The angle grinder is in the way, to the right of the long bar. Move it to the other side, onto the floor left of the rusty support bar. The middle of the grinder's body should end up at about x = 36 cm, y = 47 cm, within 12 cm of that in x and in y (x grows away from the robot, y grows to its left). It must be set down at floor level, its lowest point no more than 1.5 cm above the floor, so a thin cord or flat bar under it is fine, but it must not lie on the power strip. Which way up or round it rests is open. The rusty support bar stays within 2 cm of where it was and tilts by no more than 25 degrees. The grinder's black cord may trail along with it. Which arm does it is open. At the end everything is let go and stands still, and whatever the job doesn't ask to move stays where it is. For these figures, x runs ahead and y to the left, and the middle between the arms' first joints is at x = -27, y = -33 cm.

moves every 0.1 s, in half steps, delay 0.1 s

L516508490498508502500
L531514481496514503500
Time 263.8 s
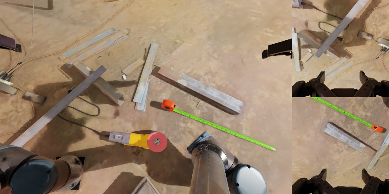C566 R605583324500588548400499502088 L392582329499588547400498501088

L566530462493530507500
L593542444490542510500
L622558426487554515500
L641568414485564517500
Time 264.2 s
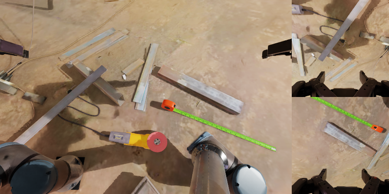C566 R605583324500588548400499502088 L399585325502589545401496512088

L656574405483570518500
L663578399483574518500
L666580396484576520500
L668580394484578520500
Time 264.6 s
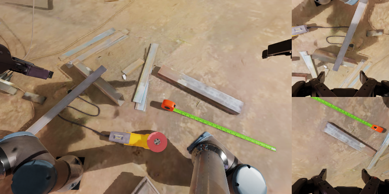C566 R605583324500588548400499502088 L417593314507592538409491540088

L668580394484578520500
L668582394484578520500
L666584394482578520500
L666588394482578520500
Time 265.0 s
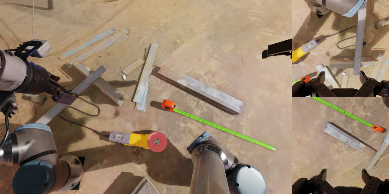C566 R605583324500588548400499502088 L440604301511596527430488570088

L664594395482580520500
L665598397482580520500
L659608398482578520500
L655614401482578520500
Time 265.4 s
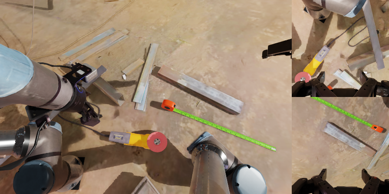C566 R605583324500588548400499502088 L458614290510598517454489588088

L648626404482578520500
L641636410482578520500
L622646420483576518500
L608652429483572518500
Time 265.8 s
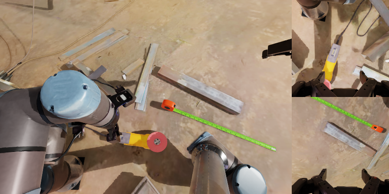C566 R605583324500588548400499502088 L478631277505600506490494599088

L581644447486554513500
L559634461491536508500
L536608474495520505500
L521586485498510502500
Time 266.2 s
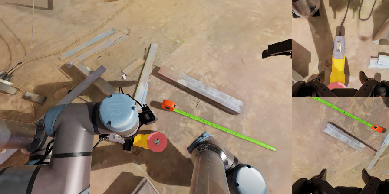C566 R605583324500588548400499502088 L487646272501600501510499599088

L511558492
L505536495
L502520498
L502510498
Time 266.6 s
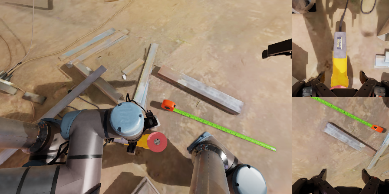C566 R605583324500588548400499502088 L489654270500600500513500599088

L500504500
hold
hold
L501514494
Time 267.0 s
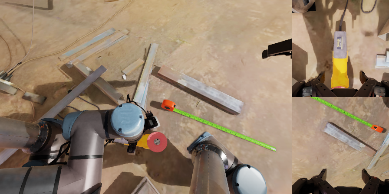C566 R605583324500588548400499502088 L489655270500600500514500599088

L503530487
L503558485
L503582483
L501596487
L500602492
